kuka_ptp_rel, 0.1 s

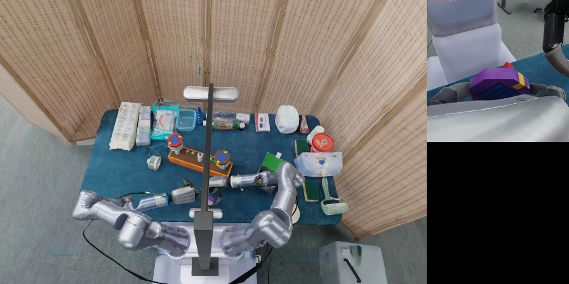R joints 60 -91 1 -65 -137 49 66, 238 -13 69, -80 34 -49, 40 92 -1, 73, tips -16 84 134, -22 148 134, -28 82 85, -45 82 78, -63 85 72. L joints -24 -81 -10 -94 139 50 59, 274 84 101, 58 -18 -79, -9 -98 16, 29, tips -4 91 121, 14 122 147, 16 84 79, 34 89 74, 51 88 66. Camera -188 -7 1331, 52 -1 -85, 2 -100 3

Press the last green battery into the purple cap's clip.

R: PTP_REL {A1 -0.07, A2 0.02, A3 -0.21, A4 0.55, A5 -0.34, A6 0.91, A7 0.08}
R: GRIP(27.9)
L: PTP_REL {A1 -0.83, A2 0.47, A3 -0.49, A4 -0.06, A5 -2.45, A6 -1.26, A7 -2.84}
L: GRIP(27.1)
